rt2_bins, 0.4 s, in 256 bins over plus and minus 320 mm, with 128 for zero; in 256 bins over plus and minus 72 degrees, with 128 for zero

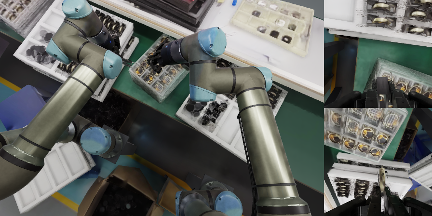R 384 217 352, -1 65 -76, -99 -11 -8, 9. L 367 384 263, 11 -14 -99, 99 10 9, 21. Camera 67 17 1000, 23 11 -97, 43 -90 0

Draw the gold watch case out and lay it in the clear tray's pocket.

0 128 128 128 128 128 128 254 96 177 126 132 132 128 255
